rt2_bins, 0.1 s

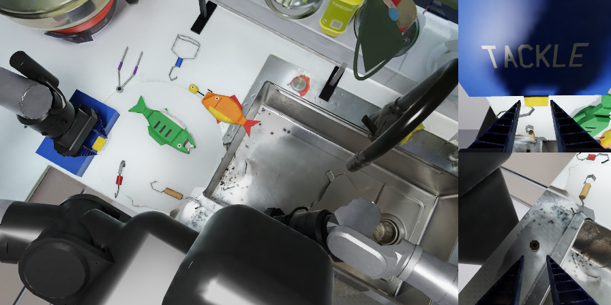R 121 -20 239, -41 61 -68, 82 57 0, 35. L 151 407 239, 0 -25 -97, 100 -1 0, 46. Camera 116 23 1203, 17 9 -98, 47 -88 0

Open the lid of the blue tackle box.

0 128 128 128 128 128 128 170 128 128 128 126 128 128 184
